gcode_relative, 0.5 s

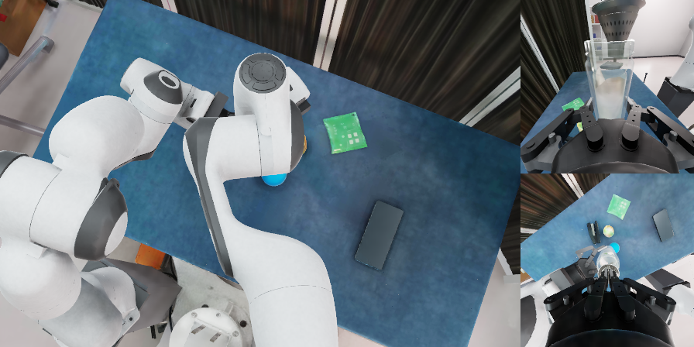R 465 104 326, -4 1 -100, -37 -93 1, 2. L 471 104 183, 7 -93 -35, -100 -8 0, 59. Camera 218 -64 1473, 16 11 -98, 53 -85 -1

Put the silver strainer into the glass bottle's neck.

T1 G91 G1 X-0.1 Y-0.1 Z-17.6 A0.1 B-0.3 C0.0 S0.0
T2 G91 G1 X0.0 Y-0.1 Z-0.4 A0.0 B0.0 C0.0 S19.5
